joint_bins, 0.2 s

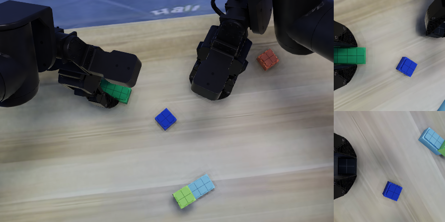R joints -40 -27 65 -58 32 -27 67, 351 -129 28, -25 21 -95, 63 78 0, 31. L joints -65 18 -116 -55 16 -2 -43, 396 55 22, -17 -28 -95, -85 52 0, 30. Camera 154 7 972, 18 -5 -98, -25 -97 0

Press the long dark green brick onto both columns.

129 123 126 117 125 133 134 0 128 128 128 128 128 128 128 1
